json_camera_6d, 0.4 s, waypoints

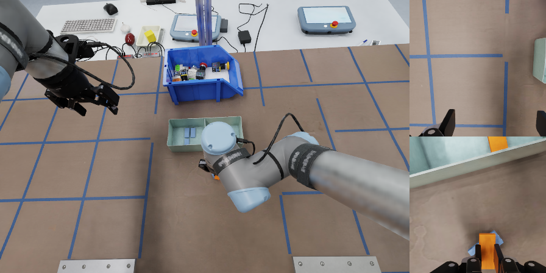R 49 135 675, 6 43 90, 97 21 -16, 18. L -291 -66 513, 6 42 91, 100 -3 -5, 89. Camera 696, -5 -42 -91
{"right": {"position": [0.049, 0.135, 0.675], "rotation": [0.255, -0.879, 0.403, 0.965, 0.207, -0.158], "gripper": 0.018}, "left": {"position": [-0.291, -0.066, 0.513], "rotation": [-0.004, -0.907, 0.420, 0.998, -0.027, -0.050], "gripper": 0.089}}

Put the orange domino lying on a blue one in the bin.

{"right": {"position": [0.043, 0.052, 0.618], "rotation": [0.117, -0.904, 0.411, 0.992, 0.083, -0.100], "gripper": 0.000}, "left": {"position": [-0.291, -0.066, 0.513], "rotation": [-0.003, -0.907, 0.421, 0.998, -0.027, -0.050], "gripper": 0.089}}
